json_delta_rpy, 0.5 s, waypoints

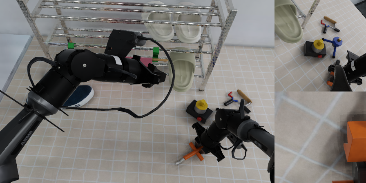R 303 -196 11, -7 15 -99, -83 -55 -3, 13. L 363 -7 348, 41 -70 -58, -60 -69 41, 37. Camera 10 11 764, 58 5 -81, 8 -100 0

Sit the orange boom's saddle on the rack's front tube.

{"right": {"position": {"x": 67.3, "y": 60.4, "z": 174.9}, "rotation": {"roll": 16.2, "pitch": -24.3, "yaw": -0.1}, "grip": 0.00}, "left": {"position": {"x": 0.0, "y": 0.0, "z": 0.1}, "rotation": {"roll": 0.0, "pitch": -0.1, "yaw": 0.0}, "grip": 0.38}}
